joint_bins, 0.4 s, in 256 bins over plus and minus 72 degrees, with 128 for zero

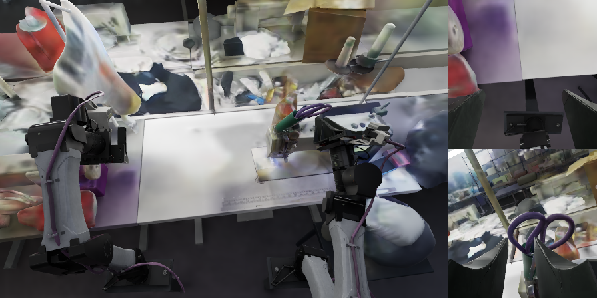R joints -15 48 44 25 -17 29, 325 -297 416, 93 6 35, 19 -91 -36, 29. L joints 12 86 110 -86 6 9, 280 326 306, 48 0 -88, 2 -100 1, 87. Camera -89 -13 901, 56 -1 -83, -2 -100 -1

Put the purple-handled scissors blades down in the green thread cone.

128 128 127 129 128 128 83 128 128 128 128 128 128 255
